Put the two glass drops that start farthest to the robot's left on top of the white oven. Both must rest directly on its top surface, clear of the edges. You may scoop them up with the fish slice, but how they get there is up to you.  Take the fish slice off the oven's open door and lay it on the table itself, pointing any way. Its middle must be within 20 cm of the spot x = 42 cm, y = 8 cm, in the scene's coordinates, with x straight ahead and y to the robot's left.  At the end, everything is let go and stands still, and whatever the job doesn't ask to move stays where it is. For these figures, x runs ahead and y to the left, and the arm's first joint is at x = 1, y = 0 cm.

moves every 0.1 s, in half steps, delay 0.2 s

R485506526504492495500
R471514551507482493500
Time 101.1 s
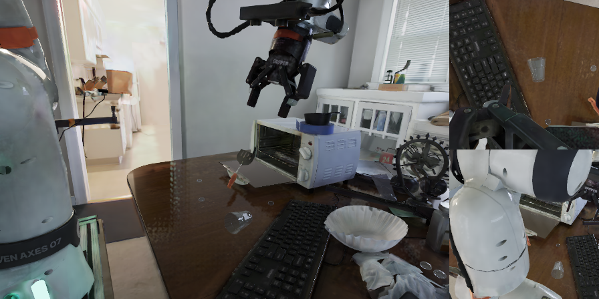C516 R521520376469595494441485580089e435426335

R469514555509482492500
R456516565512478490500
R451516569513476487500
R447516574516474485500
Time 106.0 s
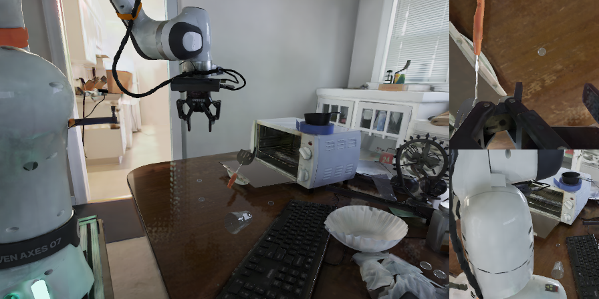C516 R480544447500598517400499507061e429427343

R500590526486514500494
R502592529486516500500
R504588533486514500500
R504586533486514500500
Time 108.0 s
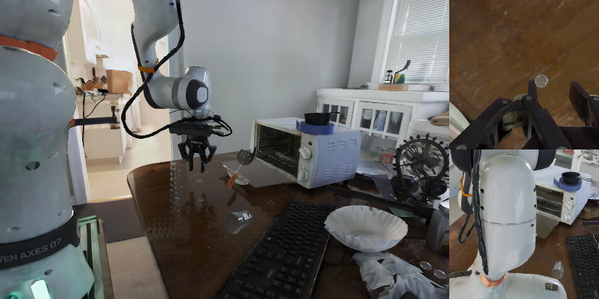C516 R476581454498600501403497523041e449438370

R510504505497502495500
R509504504497502495500
R506504501
hold
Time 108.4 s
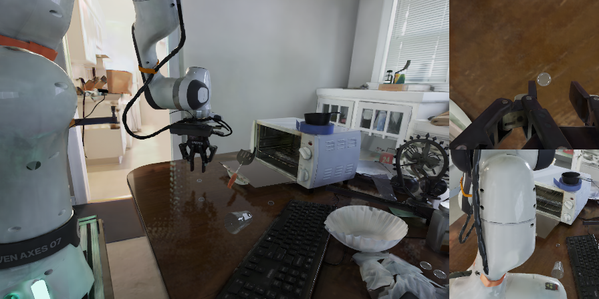C516 R477581455499600501403499524041e449439371

hold
hold
R501498497
R500498496
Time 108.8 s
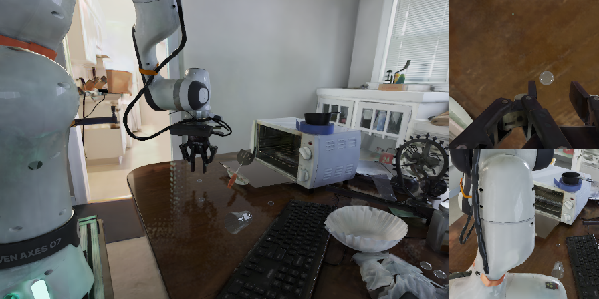C516 R477582455500600501403500525041e449439372

R498498497
R498498497
hold
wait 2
R500512500
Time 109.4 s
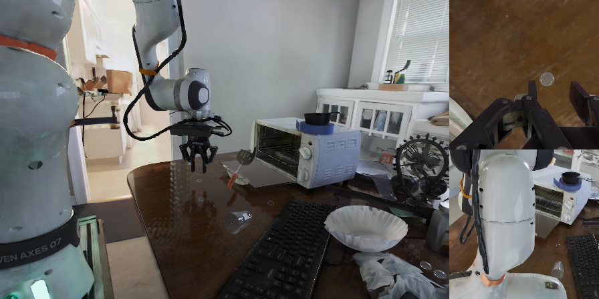C516 R477582455500600500403500525041e449439372

R498526501
R499536503
R499540503
R503538508
R503534512
R503530512
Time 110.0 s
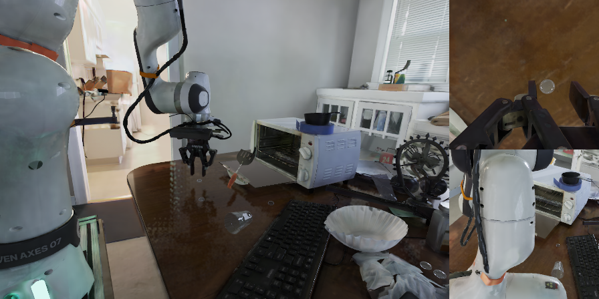C516 R477585454500600498403500524041e450440373

R503526512
R503526512
R503526512
R503520512
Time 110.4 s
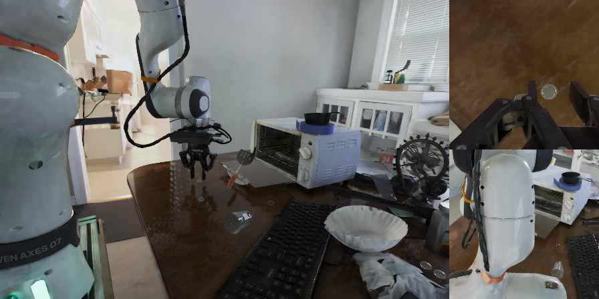C516 R477589454500600498403500524041e451442375

R502516511
R504512510
R504508510
R504508510
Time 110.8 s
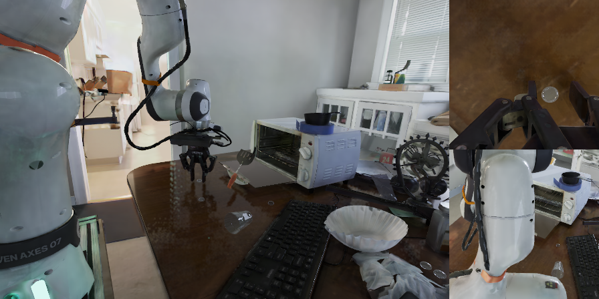C516 R477590454500600498403500524041e452443376

R502508511
R503508508
R500506504
hold
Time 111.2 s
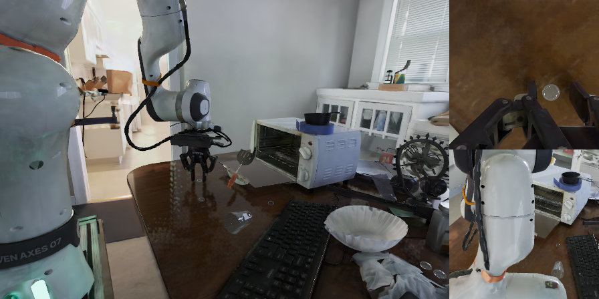C516 R477591455500600499403500525041e452443377

hold
hold
hold
R500498500500500500460
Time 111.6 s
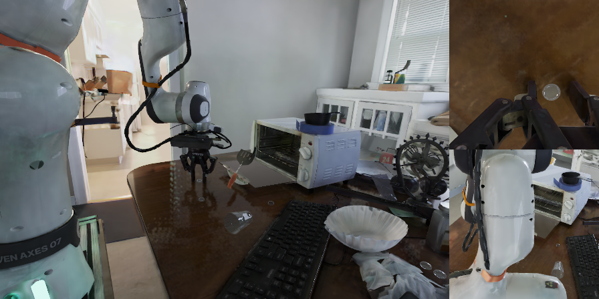C516 R477592455500600500403500525041e452444377

R500498500500500500460
R499498498500500500463
R500500496498500501473
R500502496498500501482
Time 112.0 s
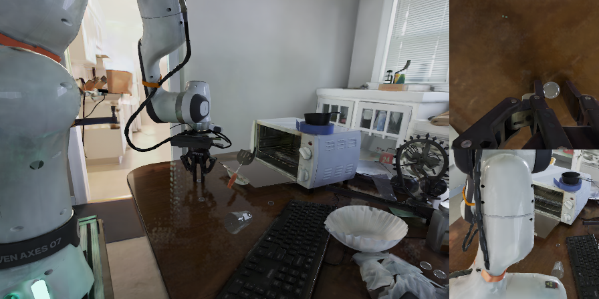C516 R477591456500600500403500525023e452444377

R500502496498500501482
R500502496498500501482
R500502496
R500502496
R500502496
R500502496
R500476496
R500452496
R500416496
R498384501
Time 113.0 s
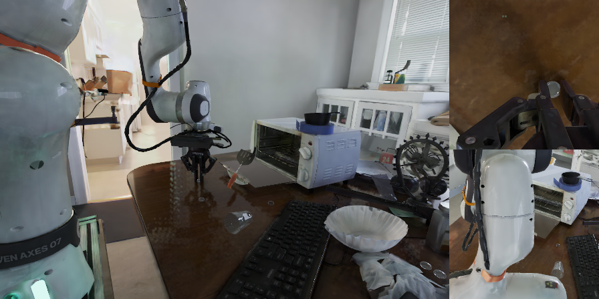C516 R477591456500600500403500525018e452443377

R495396503
R492424503
R490456499
R488480496
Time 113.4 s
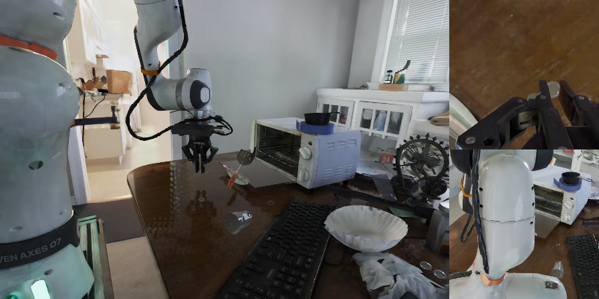C516 R479580456501600499403501526018e449439372

R488488496
R489488497
R490488499
R494488499
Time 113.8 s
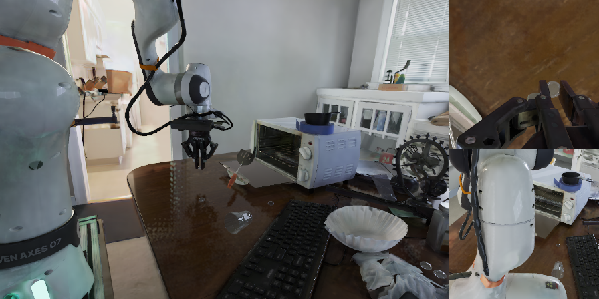C516 R478578455501600499403501526018e448438370

R496490498
R499494498
hold
hold
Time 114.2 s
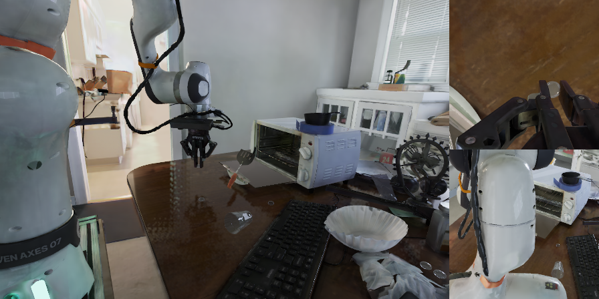C516 R477577455500600500403500525018e447437369

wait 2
R519470512
R535438523502502499490
R560404535505508497490
R578380548508512495490
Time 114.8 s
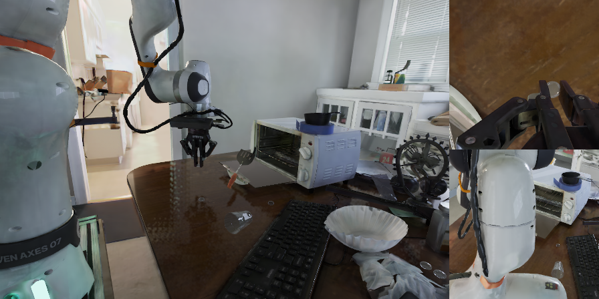C516 R478575455500600500403500525018e447437368

R589374555515516493490
R596378558516520492490
R598386559516522492490
R601394559516524492490
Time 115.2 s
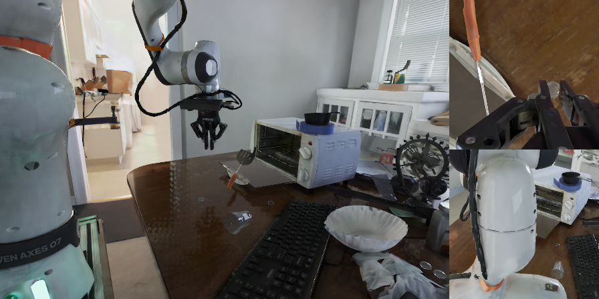C516 R488559461503600506405501531018e446434364

R607402565516528492490
R612408569516530492490
R606428568515526493490
R601448566511522495490
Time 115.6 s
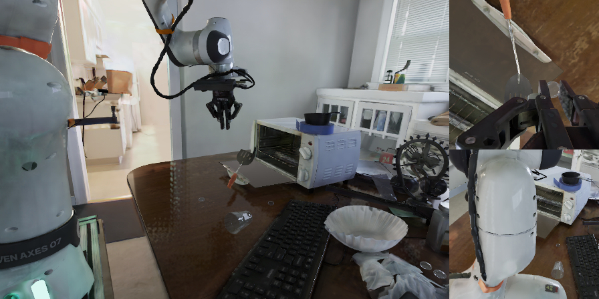C516 R503541469509599515408502540018e446433361

R595468565510520496490
R575488555506516498490
R576496556503514498490
R581500558502512499490
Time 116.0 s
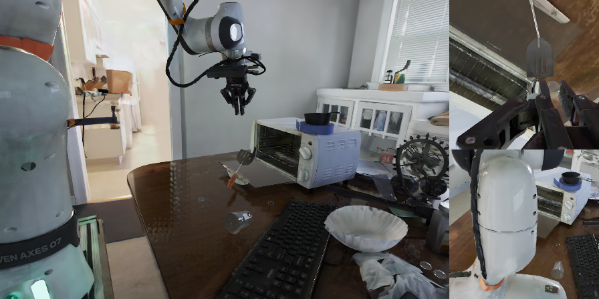C516 R516530476514597521413502549018e448435363

R593498565503512498490
R579502554502510499490
R585508555502510499490
R588514558501510497490
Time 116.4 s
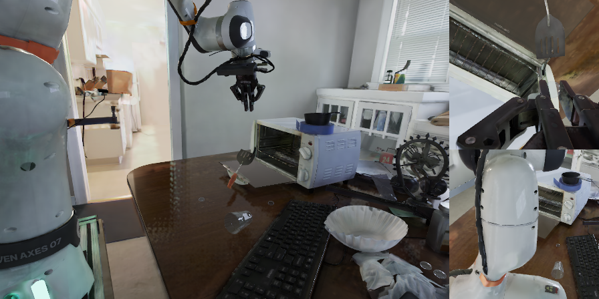C516 R525527481515596524415501552018e453438367

R598514566502512496490
R583518557502510496490
R586522557502510496490
R589524559502512496490
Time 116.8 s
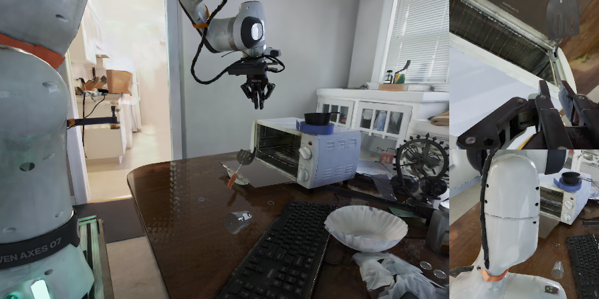C516 R535526487517595525416500555018e459443372

R585522555501510497490
R586526557502512496490
R583530557502512496490
R563530548502510496490
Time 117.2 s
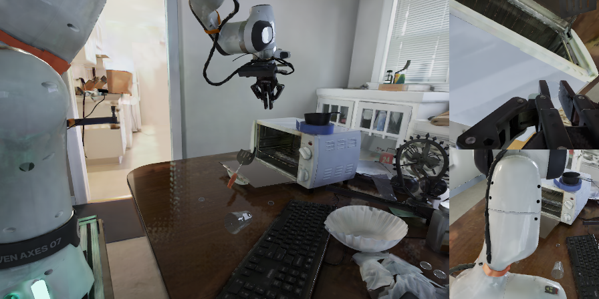C516 R545526492518594527418499557018e464450378

R555538543501508497490
R547544537498506497490
R539542532496506498490
R530546526496504498490
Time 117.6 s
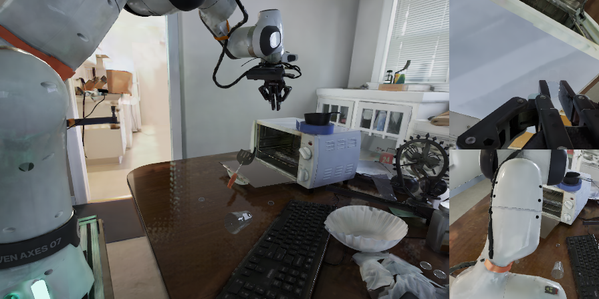C516 R553528497520594529420498559018e469458382

R522546519496504498490
R515544516496504498490
R513540513498504497490
R512538511497504495490
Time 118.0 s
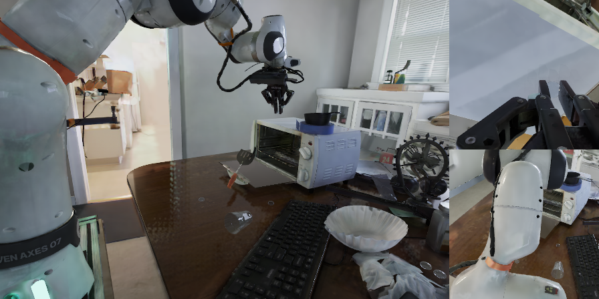C516 R556532499519594529420498560018e471462385

R512536511497504495490
R512538511498504494490
R512540511498504494490
R513536513498504494526
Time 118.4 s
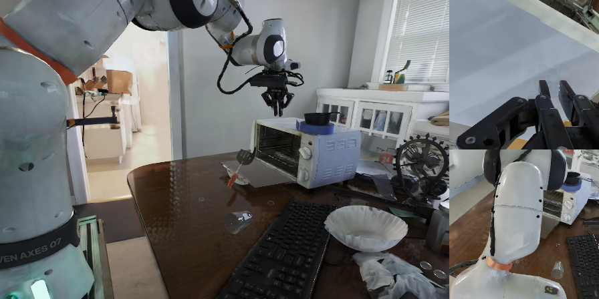C516 R556535499518594528420498560018e472464385

R512532511498504494526
R512526511498504494526
R512524511498504494518
R512522511498504494508
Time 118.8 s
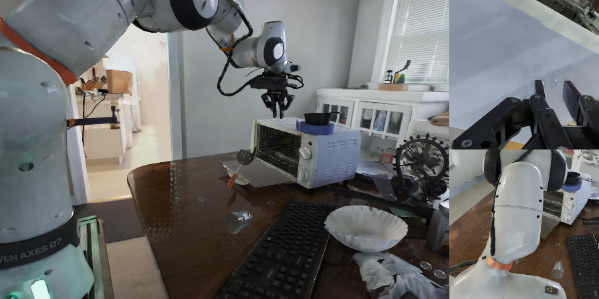C516 R556536499518594528420498560032e472464386

R512522511498504494500
R509520511498504494500
R506514510
R505506508
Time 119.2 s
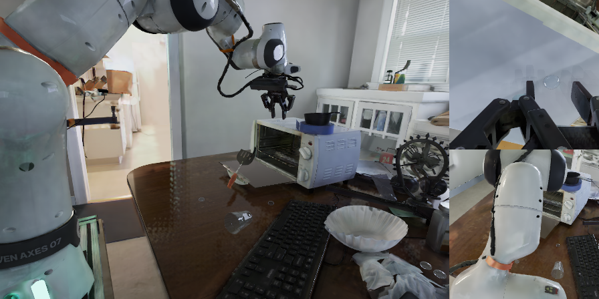C516 R557538499519594528421498561045e472465386

R505500504
R504496500
R503496498
R501498497
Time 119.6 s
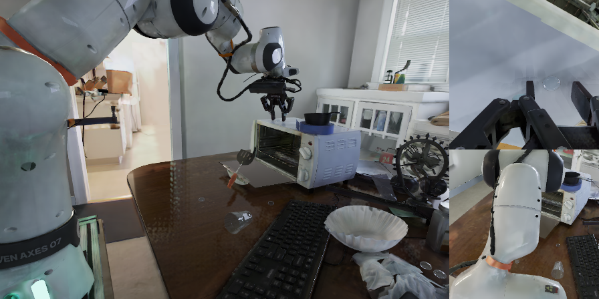C516 R557540501521594527421500561045e472467388

hold
R498502497
R498502497
R498502497
R498502497
R498502497
R498500497
R498500497
R498500497
R496500498
hold
R497498499
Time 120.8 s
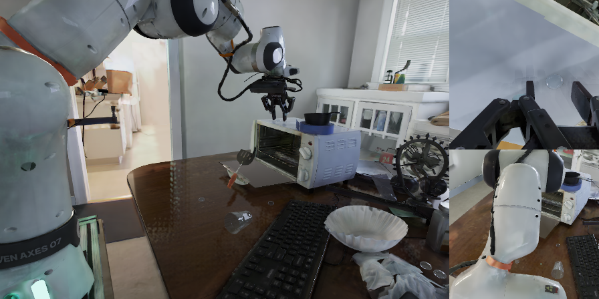C516 R558539501522594527421501562045e472466387

hold
R489464490
R482432483
R461430461499498503500
R441440440496498505500
R424462420493500507500
R434482428493500507500
R430496423493500507500
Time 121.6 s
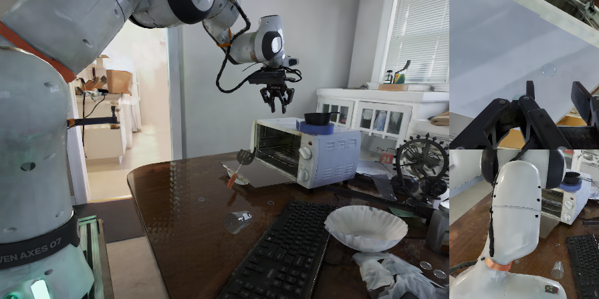C516 R555531498522594527421501561045e470461384

R427502418495502508500
R420506411495502508500
R434502428
R433504427
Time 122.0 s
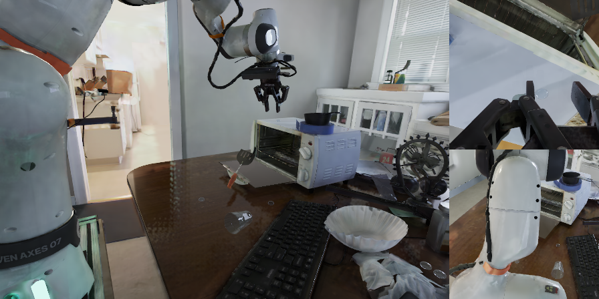C516 R547530489519596522421502561045e465451379

R430506426502502503500
R424512418500504504500
R437508433502504503500
R436510432503504505500
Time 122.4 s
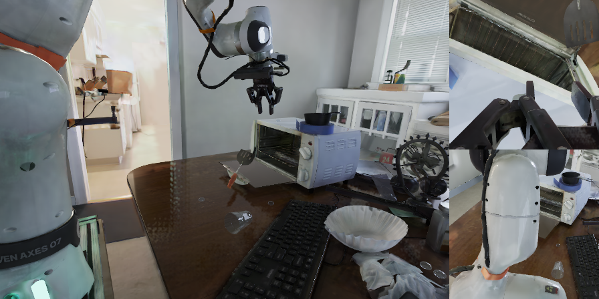C516 R539531480517597519420502560045e459444372

R435514430503504505500
R430522423502504506500
R442516437503504505500
R442518437502504506500
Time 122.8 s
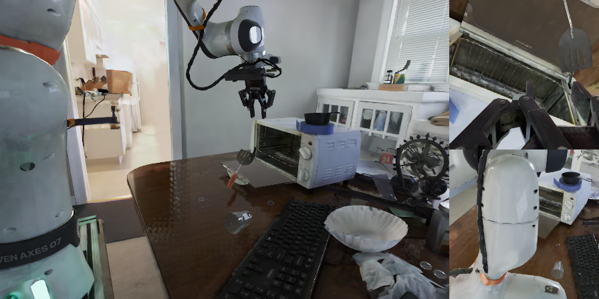C516 R530534471515598516420502560045e454438367

R441520436502506506500
R435526430500506507500
R448518443502506503500
R445522443502504503500
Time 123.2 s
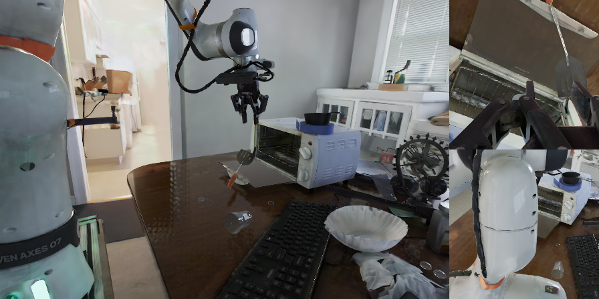C516 R523538462512599512420502561045e450435362

R444524441502504503500
R440532434502506506500
R451524448503506505500
R450524447504506502500
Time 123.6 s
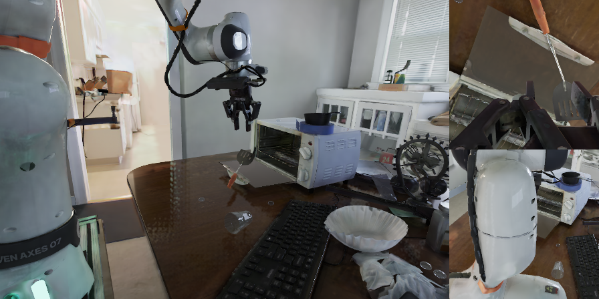C516 R515543454509599509420502560045e446432358

R446526444504506502500
R439532437502506503500
R451522448504506502500
R451524448502506503500
